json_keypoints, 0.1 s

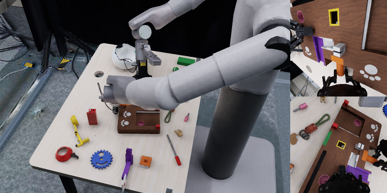R 406 -61 42, -16 56 -82, 78 57 24, 0. L 500 37 23, 21 -53 -82, -19 80 -57, 22. Camera 167 853 984, 17 -67 -72, -97 -24 0
{"right": {"points": [424.3, -127.8, 140.1, 397.7, -66.7, 39.9, 413.4, -55.2, 44.7]}, "left": {"points": [475.0, 100.9, 121.2, 495.7, 54.0, 10.7, 503.5, 20.1, 34.5]}}

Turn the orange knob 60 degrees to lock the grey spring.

{"right": {"points": [422.9, -128.0, 138.4, 395.6, -67.5, 37.9, 411.7, -55.7, 42.7]}, "left": {"points": [472.6, 109.6, 114.8, 495.5, 49.5, 12.3, 501.1, 26.1, 32.0]}}
